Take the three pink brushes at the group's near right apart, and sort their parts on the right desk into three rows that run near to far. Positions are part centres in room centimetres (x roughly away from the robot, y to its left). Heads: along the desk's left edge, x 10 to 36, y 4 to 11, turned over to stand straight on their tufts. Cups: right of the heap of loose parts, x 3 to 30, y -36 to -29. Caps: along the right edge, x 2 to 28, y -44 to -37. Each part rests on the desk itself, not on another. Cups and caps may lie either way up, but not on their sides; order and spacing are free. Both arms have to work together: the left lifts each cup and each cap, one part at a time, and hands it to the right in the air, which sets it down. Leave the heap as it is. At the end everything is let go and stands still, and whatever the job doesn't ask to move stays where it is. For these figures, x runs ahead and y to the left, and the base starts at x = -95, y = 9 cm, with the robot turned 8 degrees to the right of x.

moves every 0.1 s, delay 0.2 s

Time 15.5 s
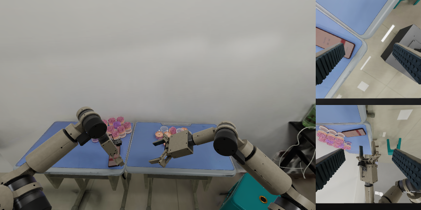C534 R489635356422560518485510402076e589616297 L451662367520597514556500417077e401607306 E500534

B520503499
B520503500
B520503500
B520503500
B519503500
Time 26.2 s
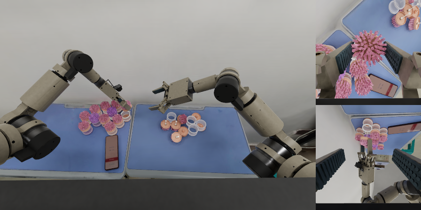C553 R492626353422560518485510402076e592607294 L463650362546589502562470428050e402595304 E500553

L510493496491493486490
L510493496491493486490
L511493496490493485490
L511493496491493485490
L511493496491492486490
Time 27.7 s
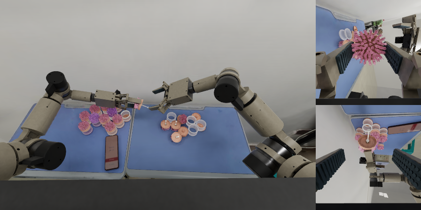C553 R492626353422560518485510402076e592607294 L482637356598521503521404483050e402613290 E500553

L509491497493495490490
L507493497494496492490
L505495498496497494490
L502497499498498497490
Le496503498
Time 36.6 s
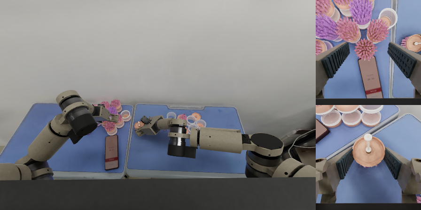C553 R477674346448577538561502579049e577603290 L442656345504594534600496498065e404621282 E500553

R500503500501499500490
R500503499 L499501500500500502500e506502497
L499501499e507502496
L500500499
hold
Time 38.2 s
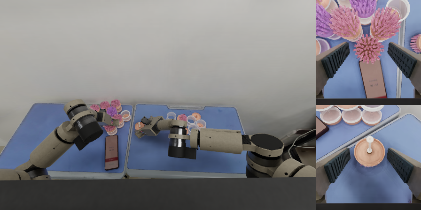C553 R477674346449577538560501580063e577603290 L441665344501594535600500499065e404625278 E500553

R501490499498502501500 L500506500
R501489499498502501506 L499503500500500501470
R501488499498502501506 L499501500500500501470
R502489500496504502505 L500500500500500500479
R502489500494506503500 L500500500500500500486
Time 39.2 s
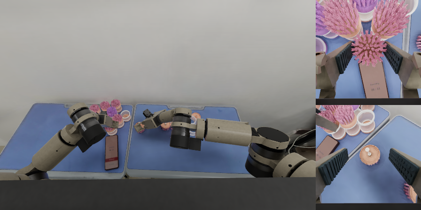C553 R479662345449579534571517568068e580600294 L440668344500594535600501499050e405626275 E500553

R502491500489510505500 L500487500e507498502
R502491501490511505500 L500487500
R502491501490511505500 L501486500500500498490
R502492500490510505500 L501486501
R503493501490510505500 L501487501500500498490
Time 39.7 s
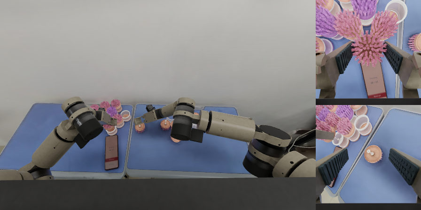C553 R481657345448580529581536547068e581599295 L440661344501594535600499498050e407624277 E500553

R503493501489510505500 L504487501500500496490
R502492501489510505500 L506488501500500494490
R502492501490511506500e500503498 L508489501499501492490
R502493501490511506500e501504498 L510491502499501491490
R502493500490510505500 L511492502500500490490
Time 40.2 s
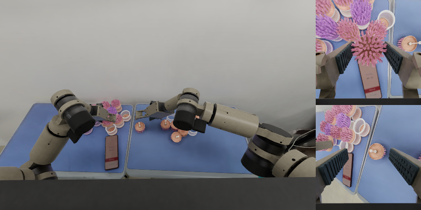C553 R482653346445580523583551522068e582598296 L443654344509593534600491498050e408623279 E500553

R502492500490510505500 L512493502499501489490e493500501
R502493500489510505500 L513495502499501489490e492501501
R503493501489510505500 L511495503499500489490
R503492501490511505500 L512495502499501488490
R502493501490511505500 L513495502499501488490
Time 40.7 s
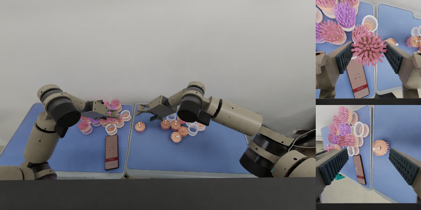C553 R483649346441579518580560494068e583599296 L449650346528590533596471496050e406623279 E500553

R502493501490510505500 L513496502499501489490
R503493501490510505500 L513496502499501489490
R502493501490510505500 L512496502499501488490
R502493500489510505500 L512496502499501488490
R502493500489511505500 L512496502499500489490
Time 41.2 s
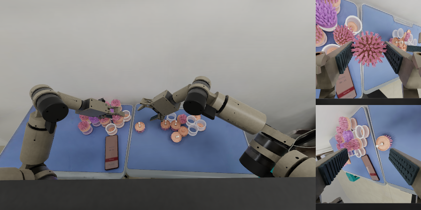C553 R485645347438577515570563466068e584600296 L457648347549582531587450495050e406625276 E500553

R502493501490511505500 L513495502499500489490e493503495
R503493501490510505500 L513495502499501488490e492503495
R503492501490510505500 L511496502499501488490
R502492501490510505500 L512496502499501489490
R502493501490510505500 L512496502499501489490
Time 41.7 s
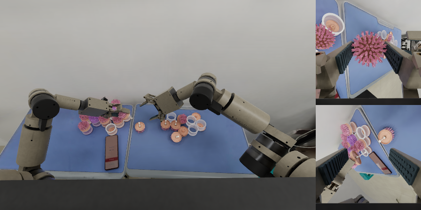C553 R486640347433573513552559439068e586602296 L465644348568567529572430494050e404626273 E500553

R503493500489510505500e508502501 L512496502499501488490
R503493500489510505500e509502501 L512496502499501488490
R503493502490511505500 L512496502499500489490
R502493501490511505500 L512496502499500489490
R502493500490510505500 L513495501499501488490e494502498
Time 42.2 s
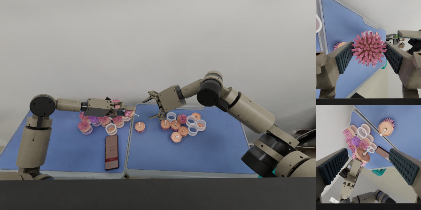C553 R487637348429570512535550421068e588603296 L471642349581553527556417494050e404627271 E500553

R503492501490510505500 L512495502499501488490e492501499
R502496501494506503500 L505500501499501494490
R502496501495505503500 L506499501499501495490
R503494501492508504500 L510496502499501492490
R502496500494506503500 L507497501499500493490
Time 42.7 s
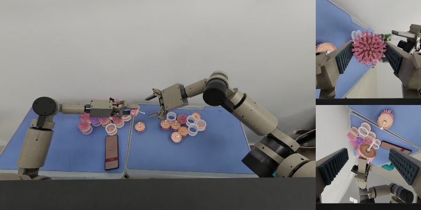C553 R489633348426566513517538409068e590605295 L477640350589538524540409494050e403628269 E500553

R502496500495505503500 L506497501500500494490
R503495501494506503500e507500501 L507496501500501493490
R503495501494506503500e507500502 L507496501499501493490e496500501
R502497501496504502500 L505498501499500496490e494500501
R504495501495505502500 L506496501500500494490
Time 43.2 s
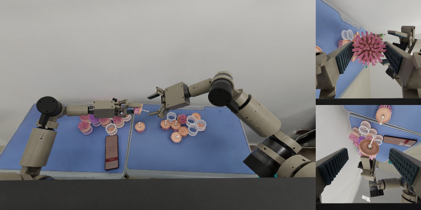C553 R490631349424563515503526403068e592607294 L482637351594524523525403495050e404628270 E500553

R507493502493507503500 L509492502499501490490
R508493503493507504500 L509491502499501490490
R508492503493507504500 L509490502499500490490
R507492502493508503500 L510490502499501490490
R504496501496504502500 L506495501500501495490
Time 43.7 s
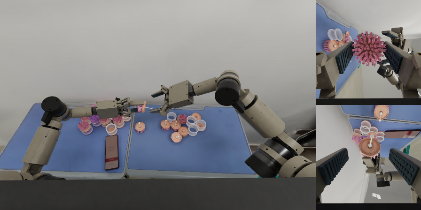C553 R493628350422561516491515402068e594608293 L486634351597511522512401495050e404627271 E500553

hold
hold
hold
hold
R495503501
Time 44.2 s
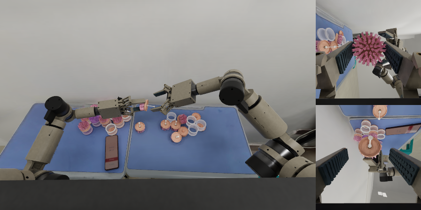C553 R495626350422560517486510401068e594609293 L488632352598504521505400496050e405626272 E500553

R490507502
R489508501
R489508501
R489508502
R489508502 Le492501500
R491507501 Le491501500
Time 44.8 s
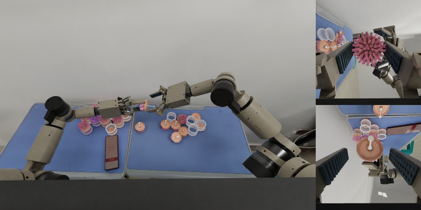C553 R490630351421559517486510401068e592608292 L488632352598504521505400496050e405626272 E500553

R492506501500501500500
R496503500500501500467e502498502
R499501499500500500467e505497503
R500501501500500499474
R500500500500500500486
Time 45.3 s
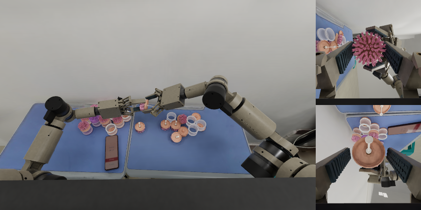C553 R486633352422559518485510402050e590608292 L488632352598504521505400495050e403627272 E500553

R500499500500500500486
R500500500500500500486
L500500500500500500516
L500500500500500500516
L500500500500500500513
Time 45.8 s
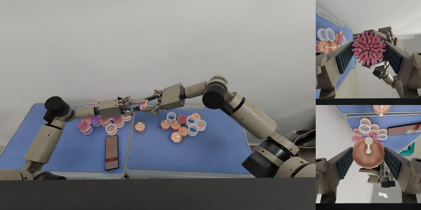C553 R486633352422560518485510402050e590607293 L488632352598504521505400496050e403627272 E500553

hold
hold
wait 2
R504497498501499499490 L495500499
R509494497503498499490 L491499498
R506499496507493497490 L490500499
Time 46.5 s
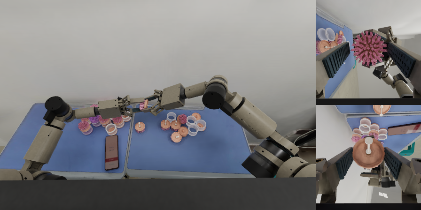C553 R486632352422560518486510402050e590607293 L487632352598504521505400496064e403627272 E500553

R502505494511488495490 L490501499499499501500
R499507495513488494490 L489503500499498505500
R499508495513488494490 L490505500499498507500
R498508494512487494490 L491505500498498508500
R498508495512488494490 L491506501498498510500
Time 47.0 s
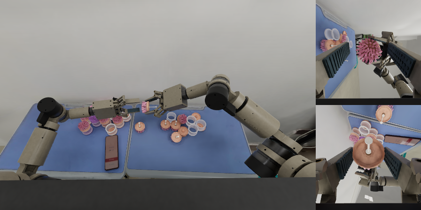C553 R488634348424563515507531405050e592606294 L482633351597510523511401497064e400628270 E500553

R498508495512488494490 L491507501498497511500
R498508495512487494490 L491507501498497511500
R498508495513487495490 L492506501498497511500
R497508495513488495490 L492506501498497511500
R498509494512488494490 L492506501498497511500
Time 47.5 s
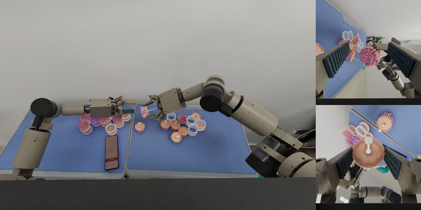C553 R486638346428568513533550420050e592604296 L477637352591531527531405503064e398628269 E500553

R498509495512488494490 L491506502498497511500
R497508495512488494490 L492506501498497511500
R497508495512487494490 L492506501498497511500
R498508495513487494490 L492506502498498511500
R498508495513488494490 L492506502498497511500
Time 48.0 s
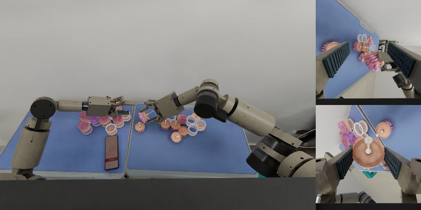C553 R485642343432572513554561442050e591603296 L472640352582549530549413510064e398628271 E500553

R498509494512488494490 L492505502498497511500
R498509494512487494490 L492505501498497511500
R497508495513487495490 L491506502498497511500
R497508495513488495490e496503496 L492506501498498511500
R498509495512488494490 L492505502498497511500
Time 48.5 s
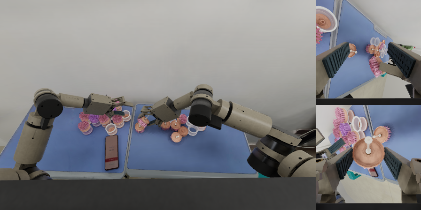C553 R484647340437576515571565473050e590602297 L467644353567567531565426517064e400625276 E500553

R497509494512488494490 L492505502498497511500
R498508495512487494490 L492506501498497511500
R498508494512487494490 L492506502498497511500
R498508495513488494490 L492505502498497511500
R498509495513488494490 L491505502498497511500
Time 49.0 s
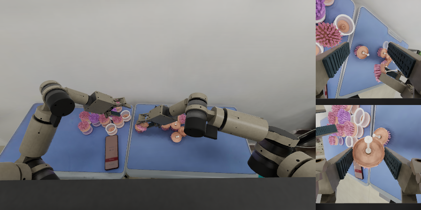C553 R483651337441578519580559507050e588602296 L462648353550581531578443524064e403621282 E500553

R498509495512487494490e497505495 L492505501498498511500
R498509495512487494490e496506494 L492505501498498512500
R497510494512488495490 L492506502498497512500
R497510494512488495490 L492505502498497511500
R498511495512488494490 L491505502498497511500e502488513
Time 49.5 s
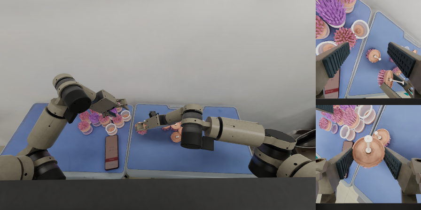C553 R481656334444579524581545539050e587603294 L457651354529591529587463531064e407616287 E500553

R498511495513487494490 L491505502498497511500e501487513
R498512495513487494490 L490505502498497511500
R499512496511489494490 L492505502498497511500
R499507498506494497490 L496503501499498506500
R499507498505495498490 L496502501499499505500
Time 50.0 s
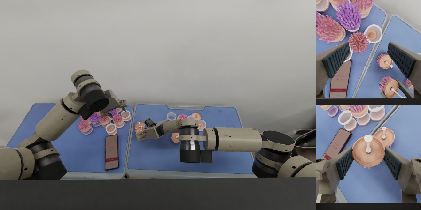C553 R480662331446579530572524566050e587604293 L452654354507596526591483538064e410610293 E500553

R500509498507493497490 L494504501498498508500e501488510
R500509498506494497490 L495503501499498507500e501488510
R500507498504496498490e499506494 L494502502499499506500
R500507499504496498490e499506494 L495502501499499506500
R499507499503497498490 L498501500500499503500
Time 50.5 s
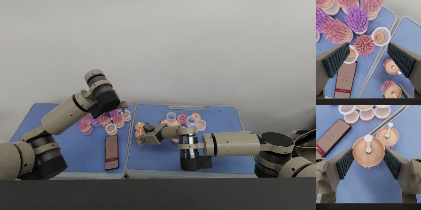C553 R480667330446578533564511576050e587606292 L449657355493597523591497541064e412606297 E500553

R500507500502498499490
R500506500502498499490
R501506500502498499490
R500505500
R501505500501499499490
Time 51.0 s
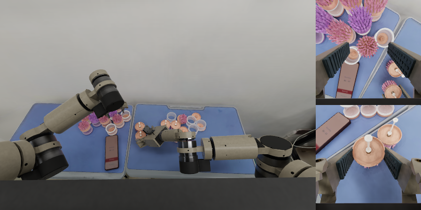C553 R480670330447577534561507579050e586607291 L449657355490597523591499542064e413604297 E500553

R500504500502498499490 Le497496504
R500503500 Le497496504
R501503500
R500503500501499499490
R500503500
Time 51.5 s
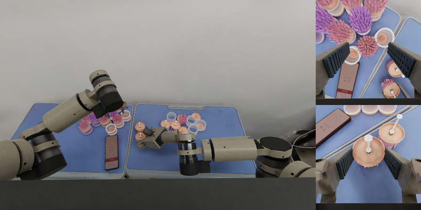C553 R480672330446577535559505581050e586608290 L449657355490597523591499542064e412604298 E500553

R500503500
R500503500501499500490
R500502500
R501502500501499499490
R501503500
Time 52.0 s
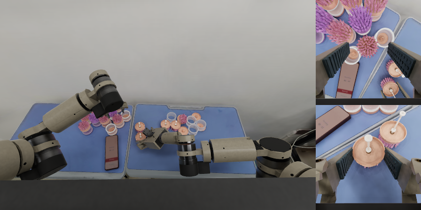C553 R480673330446577535558503582050e586608290 L449657355490597523591499542064e412604298 E500553

R500503500
R500502500501499500490
R500502500
R501503500
R500502500501500499490
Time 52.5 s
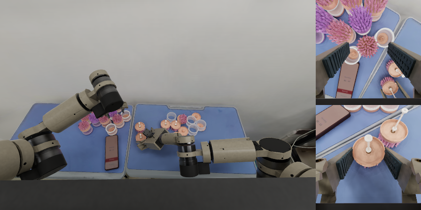C553 R480674330446576536556501583050e586609290 L449657355490597523591499542064e412604298 E500553

hold
hold
hold
hold
R501500500500500500515 L499505500500493501500
R501500500500500500515 L498510500499486501500
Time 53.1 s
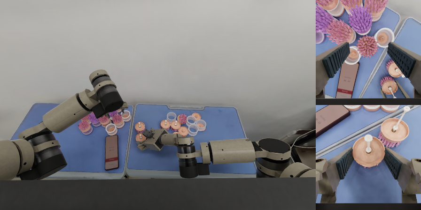C553 R480675330447576536556500583050e586609289 L449657355490597523591499542064e412604298 E500553

R500500500500500500512 L499513500499490500500
L500513500500495500500
L500512499500496500500
R501494500499500501500 L500512499
R502488499498501501500 L500513500
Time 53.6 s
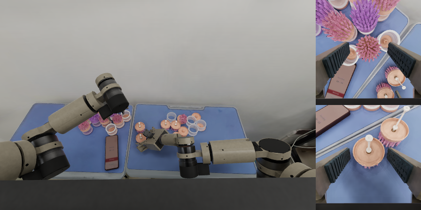C553 R480675330447576536556500583063e586609289 L448662355486597520583500555064e415604297 E500553

R502488500 L500512500
R501488499499502501500 L500509499
R501488499498502501500 L500506499
R501488500497502501507 L499503500500500500471
R502487501497504502507 L499501500500500500471
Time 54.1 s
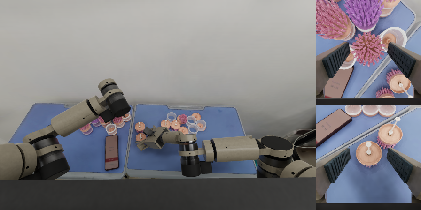C553 R481670329447577535558503581063e587608291 L448668355486597520583500556064e415606296 E500553

R502487501495506503505 L500501500500500500479
R502488501493507503500 L500500500500500500487
R502488502491509504500 L500500500500500500487
R502488503489510505500 L500500500500500500487
R503488503489511505500 L500494500
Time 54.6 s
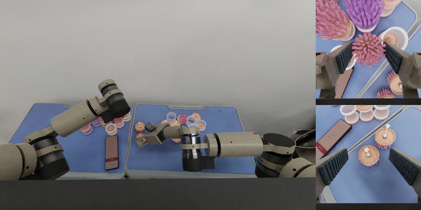C553 R482663330447578533566514574069e588606292 L448668355486597520583500556050e415606296 E500553

R503489504489512506500 L500489500
R502490504488511506500 L501487500
R503491504488511505500 L501486500500501499490
R503491504489512505500e498503497 L500486500e495495505
R502492504489512506500e499503497 L500487501
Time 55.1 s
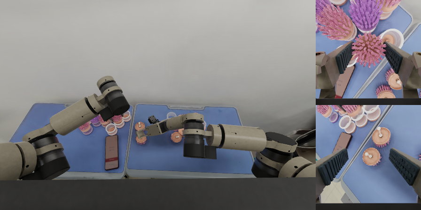C553 R483657331445579527577535553069e589606293 L448664354486597520583500556050e415605296 E500553

R502492504488512506500 L500486501501500499490
R503492504488512505500 L501486500501501498490
R502492504489511505500 L503488500501502495490
R502492504489511506500 L506488500501502493490
R502491504488512506500 L508490499502503491490
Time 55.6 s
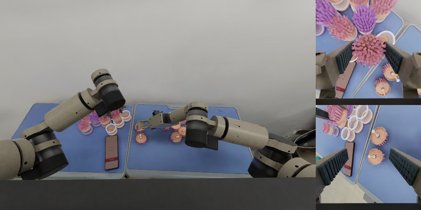C553 R485653334443579522582552525069e588606293 L449656355490597522584496555050e413604298 E500553

R503492504488512505500 L510490499503505490490
R502492505489511505500 L510492499502505489490
R502492505488511505500 L511493500502505487490e482509496
R503492504488512506500 L511494499503505487490e481512493
R503491504489512506500 L511495499503505487490
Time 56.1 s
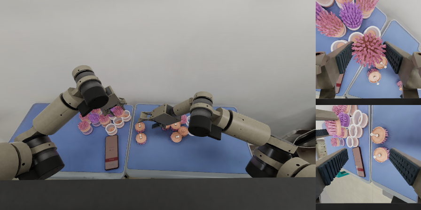C553 R486648336440578517578562494069e589606293 L454651355511596526585478547050e407608296 E500553

R503492504489511505500 L512495499503505486490
R502492504488511505500 L512495499503505487490
R502492504488512505500 L512496498503506487490
R502492504489512506500 L512496498503506486490
R502492504489512506500 L512496498503505486490
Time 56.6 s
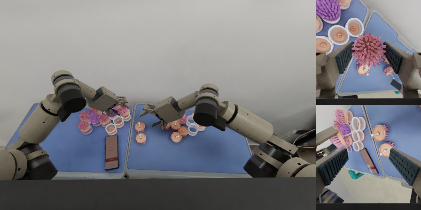C553 R487644339435575514567564462069e589607293 L461647354538588529581453536050e399614291 E500553

R503492504488512505500e505498503 L512495499503505487490
R503491504488511505500e506498504 L512495499503505487490
R503492505489511505500 L512495499503505486490
R502492505489512506500 L511495498503506486490
R503492504488512506500 L511495498503506487490
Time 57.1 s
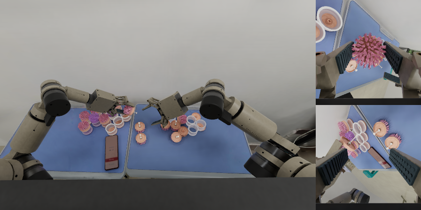C553 R489639341431571513549559435069e591607293 L469644354562572529568431524050e393620283 E500553

R503492504488511505500 L512496499503505487490
R502492504489511505500 L512495499503505486490
R502491504489511506500 L511495499503505486490
R503492504489511505500e506500501 L511495499503505487490
R502496503493507503500e506498503 L506498499501503493490
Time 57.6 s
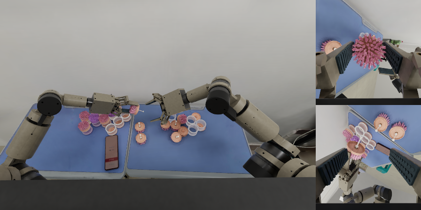C553 R490635344427567513526545415069e591609292 L476641353582551525550414512050e390624278 E500553

R502496503495506503500 L505498500501502494490
R502494503492508503500 L508496500502503491490
R502494503493507503500 L507496499502503491490
R503493505492508504500 L509494499502504490490
R504492506490510505500 L511493499503505488490
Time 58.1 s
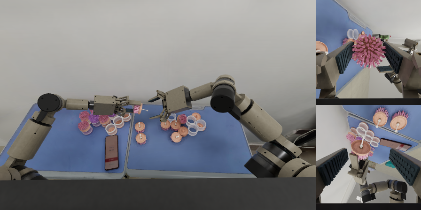C553 R491632346425564515508532406069e593609292 L481638353592533521533406505050e390624277 E500553

R504491507491509505500 L510491500503505488490
R505491507491508504500 L509490500502505488490
R505491508491509504500 L510489500503505488490
R505491508492509504500 L510489500503504488490
R503495504496504502500e506497504 L505494500501502493490
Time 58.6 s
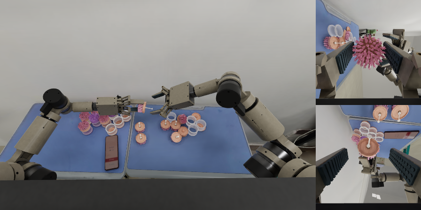C553 R494628349422561517491516402069e593610292 L486634352598513513513401498050e393623279 E500553

Re506497504 L501498501
L500500500
hold
hold
R495503499
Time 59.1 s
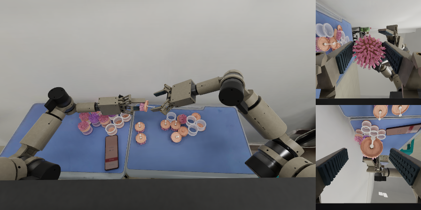C553 R495626351422560518485510402069e594609293 L488632352599504510505400496050e396621282 E500553

R490506499
R488508499
R491506499
R491507500
R490508501
R491507501e498495504
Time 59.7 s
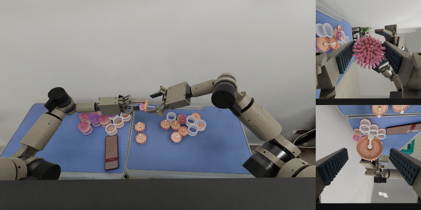C553 R490629350422560518485510402069e592609292 L488632352599504510505400496049e396621282 E500553

R493506502e500494505
R495506502
R497503501500500499466
R499501500500500499466
R500500500500500500474
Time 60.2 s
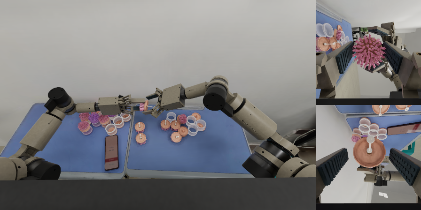C553 R486632351422560518485510402066e590608292 L488632352599504510505400496049e396621282 E500553

R500500500500500500486
R500500500500500500486
R500500500500500500486
L501500500500500500517
L501500500500500500517
L500500500500500500513
